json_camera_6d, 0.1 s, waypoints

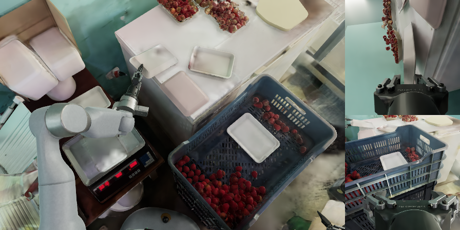R 555 320 896, -26 -48 84, 95 -28 13, 102. L -142 -217 1182, 21 -82 53, -18 50 85, 33. Camera 1283, 0 -36 -93
{"right": {"position": [0.555, 0.320, 0.896], "rotation": [-0.175, -0.832, -0.526, 0.951, -0.282, 0.129], "gripper": 0.102}, "left": {"position": [-0.142, -0.217, 1.182], "rotation": [0.962, 0.269, 0.043, -0.177, 0.499, 0.848], "gripper": 0.033}}

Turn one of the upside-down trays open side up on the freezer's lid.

{"right": {"position": [0.555, 0.320, 0.896], "rotation": [-0.175, -0.832, -0.526, 0.951, -0.282, 0.129], "gripper": 0.102}, "left": {"position": [-0.118, -0.258, 1.129], "rotation": [0.965, 0.261, 0.042, -0.173, 0.503, 0.847], "gripper": 0.018}}
